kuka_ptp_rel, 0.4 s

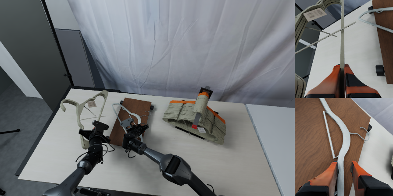R joints 62 150 -132 -49 66 48, 413 125 64, 74 -13 -66, 27 -84 47, 26. L joints -1 68 -26 84 27 -63, 313 356 170, 76 37 -53, 1 -83 -56, 6. Camera -95 46 946, 66 4 -75, 9 -100 2

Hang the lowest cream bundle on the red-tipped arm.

R: PTP_REL {A1 0.27, A2 -12.24, A3 11.79, A4 1.21, A5 -3.72, A6 2.58}
R: GRIP(26.0)
L: PTP_REL {A1 -4.24, A2 -4.42, A3 4.68, A4 6.60, A5 0.90, A6 -2.50}
L: GRIP(0.0)
